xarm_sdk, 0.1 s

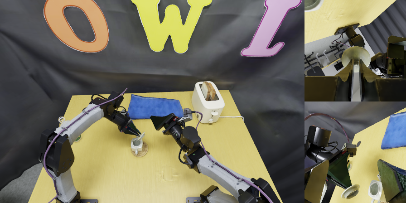R 322 -88 255, 87 50 5, 33 -50 -80, 87. L 283 13 194, -17 -72 -67, 56 -63 54, 8. Camera -105 -69 885, 65 1 -76, -1 -100 -2
right.set_servo_cartesian([321.7, -88.4, 255.1, -86.4, -36.4, -62.4])
right.set_gripper_position(845)
left.set_servo_cartesian([283.4, 12.7, 193.7, 141.4, 30.9, 19.1])
left.set_gripper_position(82)

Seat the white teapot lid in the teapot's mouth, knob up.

right.set_servo_cartesian([366.2, -115.6, 229.7, -109.6, -49.0, -49.5])
right.set_gripper_position(850)
left.set_servo_cartesian([292.7, 24.9, 177.5, 149.8, 8.8, 19.0])
left.set_gripper_position(0)
